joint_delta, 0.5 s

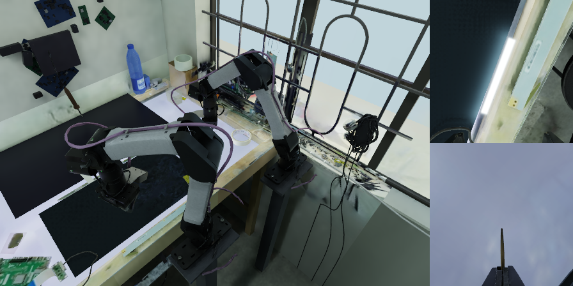R joints 6 123 82 -48 0 -38, 386 -179 13, 0 0 -100, 70 -72 0, 0. L joints 34 81 64 -73 0 104, 189 351 157, -1 0 -100, -94 -34 1, 39. Camera -330 493 856, 52 -51 -69, -70 -72 0

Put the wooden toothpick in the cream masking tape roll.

R500463547414502500499 L500500500500500500501
